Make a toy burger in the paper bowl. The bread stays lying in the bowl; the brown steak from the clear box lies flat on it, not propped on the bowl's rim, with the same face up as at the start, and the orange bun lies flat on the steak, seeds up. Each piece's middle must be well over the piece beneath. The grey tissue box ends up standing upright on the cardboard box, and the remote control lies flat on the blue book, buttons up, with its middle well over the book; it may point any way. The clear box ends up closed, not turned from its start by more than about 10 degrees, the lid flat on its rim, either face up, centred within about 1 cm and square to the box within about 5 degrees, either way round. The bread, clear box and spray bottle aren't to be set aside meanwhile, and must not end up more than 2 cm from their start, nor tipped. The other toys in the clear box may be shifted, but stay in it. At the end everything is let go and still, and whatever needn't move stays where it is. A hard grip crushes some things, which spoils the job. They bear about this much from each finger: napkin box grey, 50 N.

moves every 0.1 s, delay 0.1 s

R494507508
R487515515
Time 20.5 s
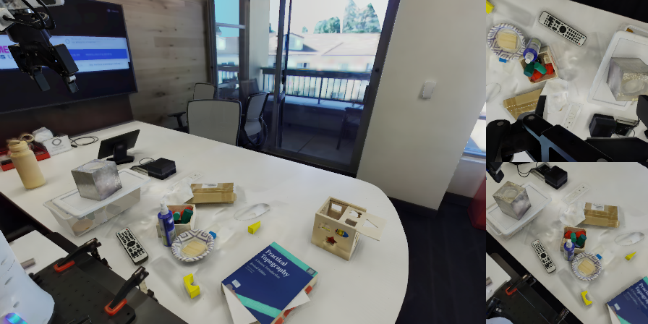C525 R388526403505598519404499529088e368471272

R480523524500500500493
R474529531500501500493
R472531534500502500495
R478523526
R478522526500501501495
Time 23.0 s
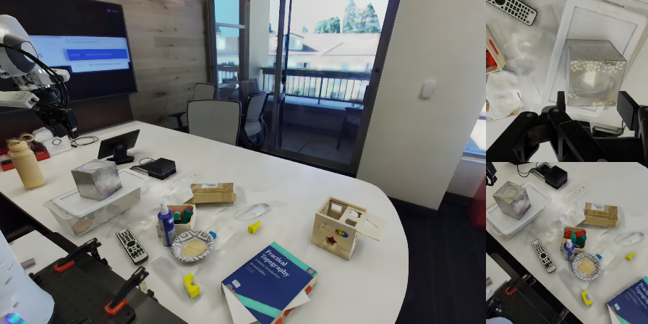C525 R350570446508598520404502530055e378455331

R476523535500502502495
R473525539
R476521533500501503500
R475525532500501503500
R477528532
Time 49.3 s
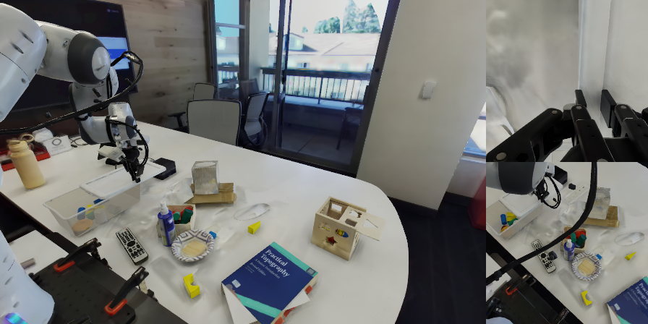C525 R378636487500600500416500555021e398501393

R499499498
R500500498
R500500498
R500500498
R500500498
R500500498
R500500498500500500521
R500500499500500500521
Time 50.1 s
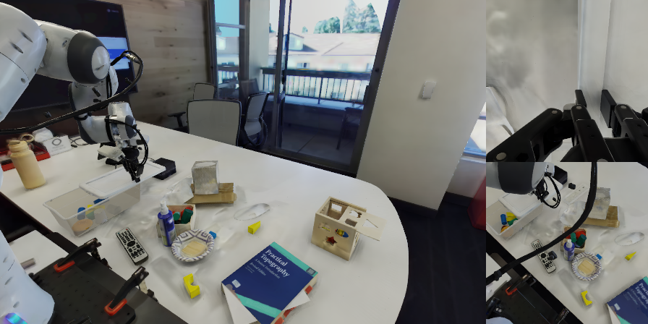C525 R378636486500600500416500555021e398500393

R500500499500500500521
R500500500500500500514
R500501499500500500505
hold
hold
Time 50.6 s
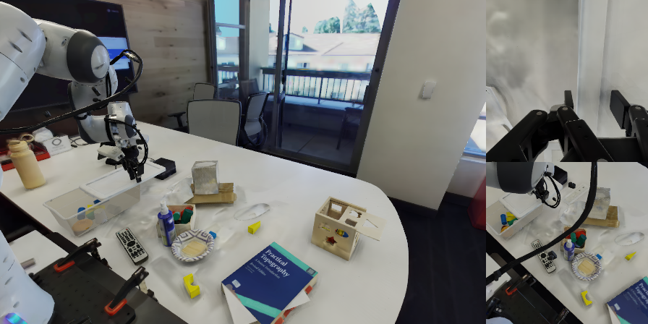C525 R378636486500600500416500555042e398500392

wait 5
R501488501
R501476501
R490473491498497498494
R480474478496495495494
R477482473495494494500
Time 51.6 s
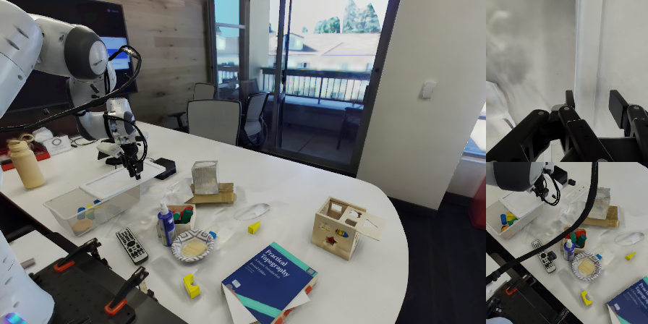C525 R377631486501600500416501554038e397498391

R473490468495493492491
R472496465494493491491
R472500464494493489493
R481500472496494490500
R482499473497494489491
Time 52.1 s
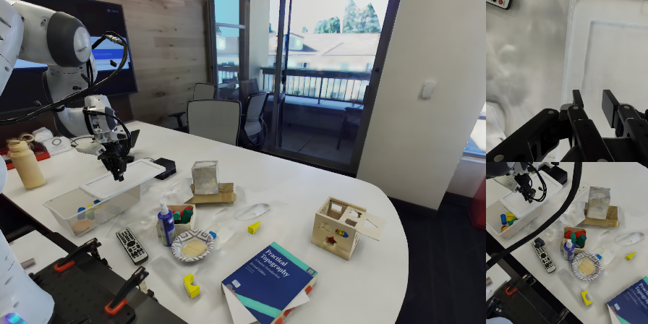C525 R363629473508599492411510544026e390492388

R482499472497493488491
R480499469496493487493
R483498476497494489500
R481498476497494489491
R481498476498493489491
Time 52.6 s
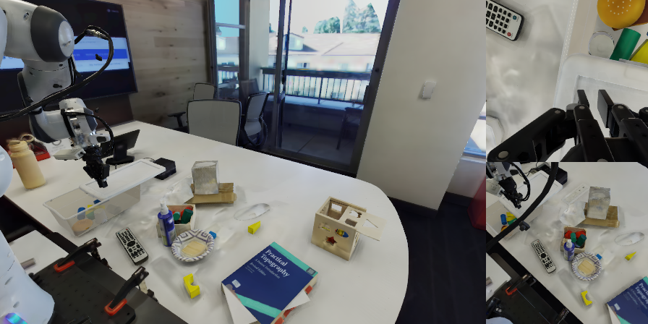C525 R354629463517598487409520536016e383490387

R479499472497492488494
R483499478498494489500
R484502479498494490492
R487505483499494490492
R489507485499494491494
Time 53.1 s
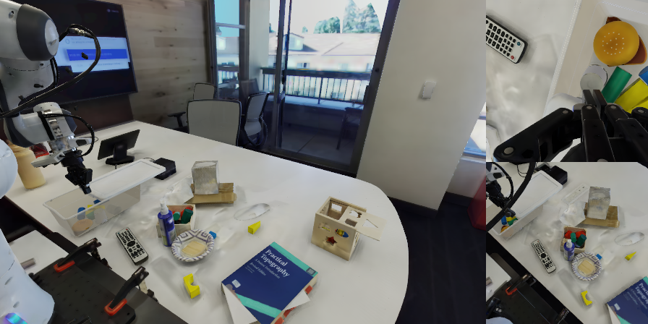C525 R343630451528595483409531526000e374489386

R490509488500495491500
R492509491500496493500
R496509497501498494500
R499512502501499495500
R502514505502500496500
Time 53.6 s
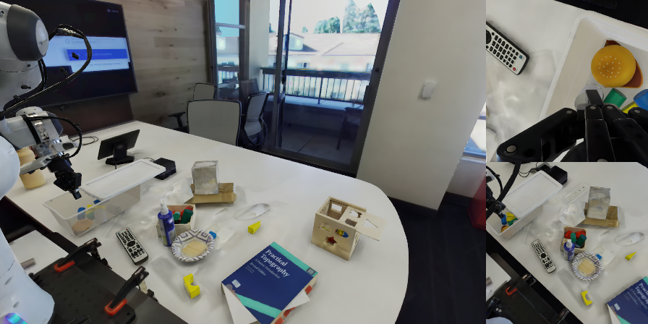C525 R339631445533593482409536521000e370489385

R502516505502500497500
R501516506502500497500
R500517506503499497500
R498517507503499498500
R498515508503499498500
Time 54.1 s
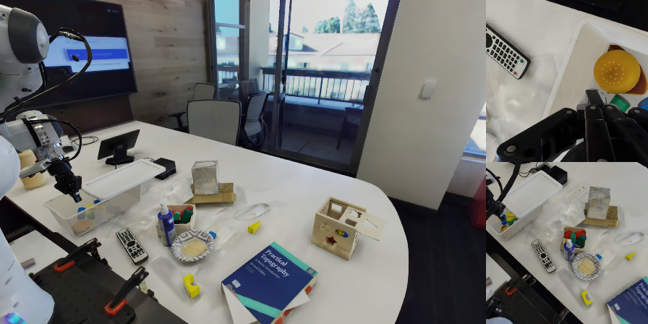C525 R340634443535592481410538520000e370491386

R497513509503500498500
R497511511504500499500
R497510512504500499500
R497509513504500499500
R497509513504500499500
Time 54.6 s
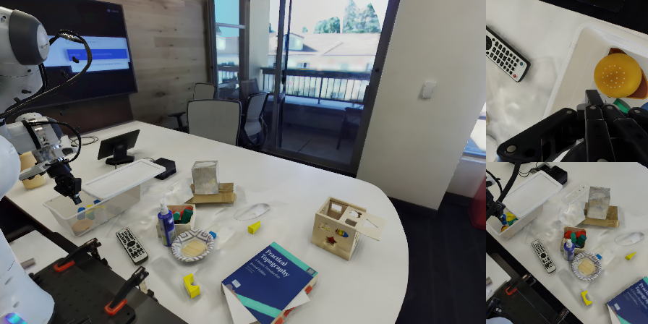C525 R340635443535592481410539520000e369492386

R497509511503500499500
R497507508
R498505505
R499502503
hold
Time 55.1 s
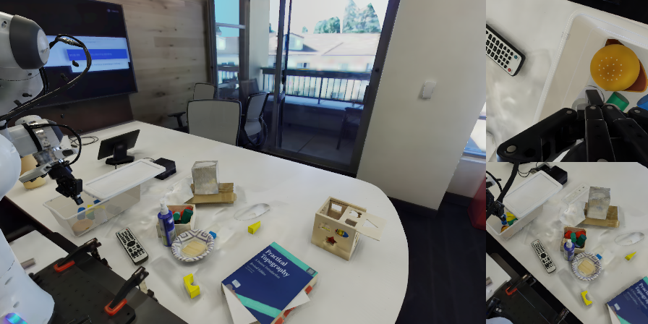C525 R339638445536592484410539521000e368494387

R501498500
R501498499
R501498499
R501498498
R501498498
R501498498
R501498498
R501498498
R501498498
R501498498
R501498498
R501498498
R501498498
R501498498
R501498498
R502505497
R504512496
R506525494
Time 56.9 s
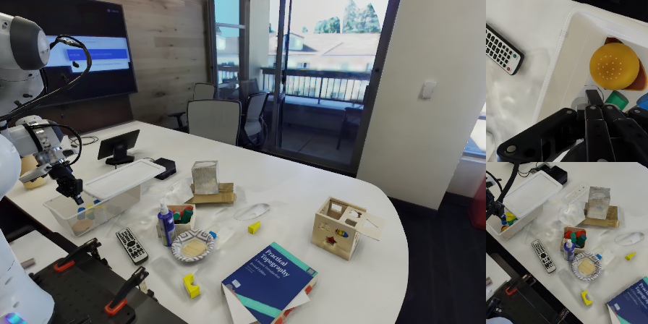C525 R340638445537592483411540521000e368495388

R507536494
R506544495
R505547496501499501500
R502543499
R501538501
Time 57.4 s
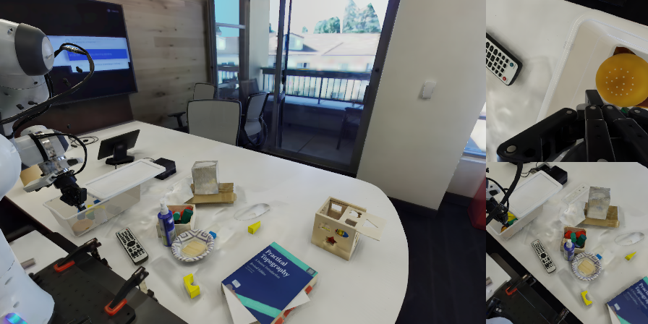C525 R343649441536591483410539519000e368498389

R499533503
R499530506
R497527508
R497526508
R497525508
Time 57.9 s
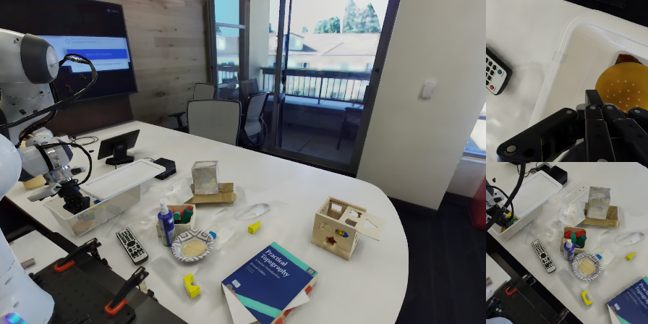C525 R344656440536592483410539519000e367503391

R496525508
R493522510
R490518512
R486515513
R484513514
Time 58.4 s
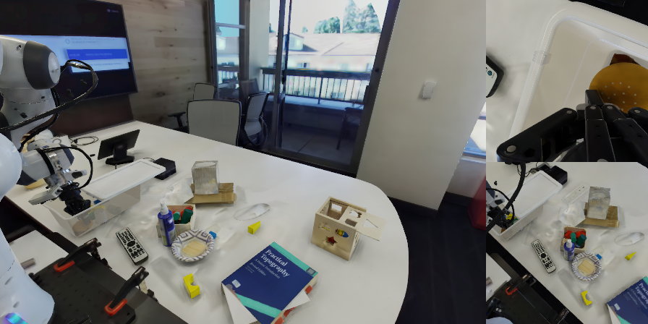C525 R343659441536592483410539519000e366506392

R483513513
R483513512
R491508509
R498502506
R507504504
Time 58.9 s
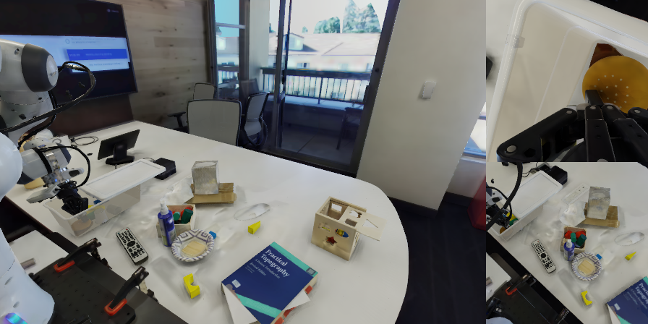C525 R340658444536592485409538519000e365507392

R512505504
R514506504
R513506503
R512507501
R508507500
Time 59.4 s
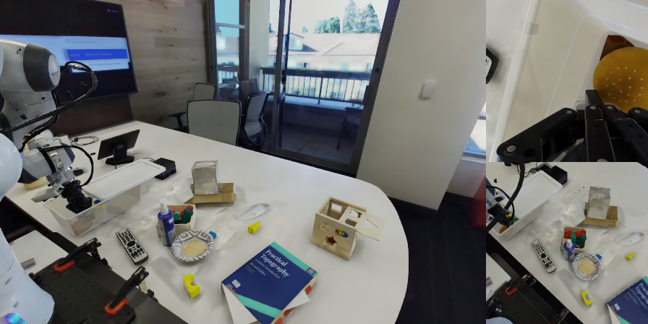C525 R344658445536592485410539521000e366507393

R505509499
R502512500
R501514500
R500513501
R500513501
